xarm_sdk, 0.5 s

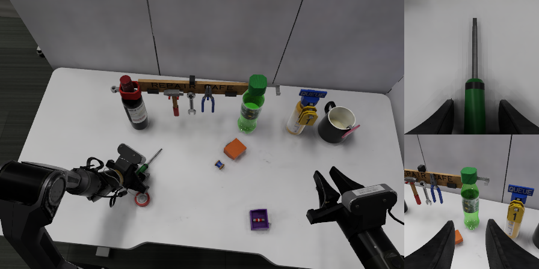R 237 -221 348, 89 37 -28, 37 -93 -5, 26. L 318 221 13, 49 -28 -82, -49 -87 0, 40. Camera -4 -7 938, 46 5 -89, 12 -99 0
right.set_servo_cartesian([236.8, -220.8, 348.2, -170.6, -73.7, 12.6])
right.set_gripper_position(223)
left.set_servo_cartesian([318.5, 221.5, 13.1, 179.7, -34.8, -29.4])
left.set_gripper_position(344)

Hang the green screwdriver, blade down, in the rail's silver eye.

right.set_servo_cartesian([236.8, -220.8, 348.2, -170.9, -73.5, 12.9])
right.set_gripper_position(226)
left.set_servo_cartesian([321.8, 221.0, 13.2, 179.8, -34.9, -29.6])
left.set_gripper_position(44)
